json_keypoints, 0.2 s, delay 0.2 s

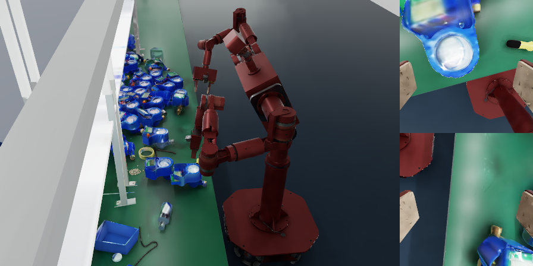R 395 -426 204, 20 42 -88, 96 9 26, 74. L 490 196 209, 13 -4 -99, -26 -96 1, 74. Base. Head 0 46. Camera 604 1634 1301, -8 -82 -56, -100 9 0
{"right": {"points": [370.5, -476.5, 309.8, 349.6, -430.0, 191.4, 439.8, -421.2, 216.3]}, "left": {"points": [474.2, 200.5, 328.1, 477.5, 150.3, 209.5, 502.1, 240.7, 208.9]}, "base": [0.0, 0.0, 0.000], "head": [0.001, 0.799]}

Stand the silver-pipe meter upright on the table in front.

{"right": {"points": [370.7, -476.5, 309.8, 349.5, -430.0, 191.5, 439.8, -421.2, 216.2]}, "left": {"points": [474.2, 200.4, 328.1, 477.4, 150.1, 209.5, 502.1, 240.6, 209.0]}, "base": [19.3, -5.3, -0.001], "head": [0.000, 0.798]}
